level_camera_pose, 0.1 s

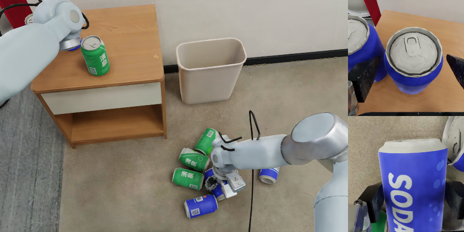R 169 1170 374, 0 100 -1, -91 0 -41, 65. L -329 658 710, -29 66 69, 92 0 39, 81. Camera 1193, 0 86 51, 100 0 0
R542792343500600499409500459065 L418664427471566569592500539081

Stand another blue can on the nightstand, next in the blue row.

R542792343500600499409500459023 L418665427471567569592500539082
